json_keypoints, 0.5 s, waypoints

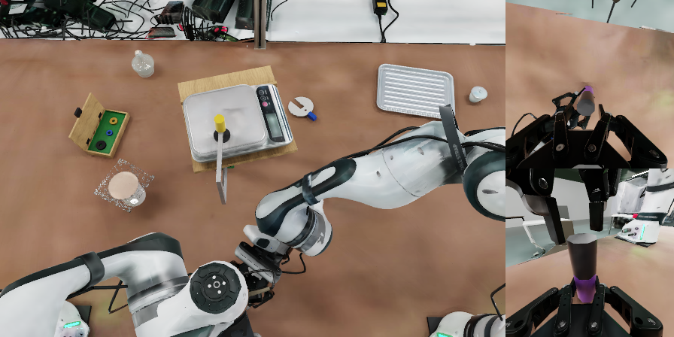R 66 60 47, -75 53 -40, 58 81 -1, 41. L 63 61 154, 1 1 -100, -17 99 1, 60. Camera 3 0 1023, 42 2 -91, 3 -100 -1
{"right": {"points": [155.5, -3.6, 95.1, 48.1, 35.8, 47.6, 83.6, 84.9, 47.0]}, "left": {"points": [62.1, 60.5, 273.9, 56.4, 100.6, 154.1, 70.1, 22.1, 153.7]}}

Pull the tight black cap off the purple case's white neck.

{"right": {"points": [155.6, -4.2, 96.1, 60.2, 51.6, 48.1, 71.9, 67.8, 48.0]}, "left": {"points": [63.4, 61.1, 243.9, 56.7, 100.1, 123.9, 70.2, 22.2, 123.9]}}
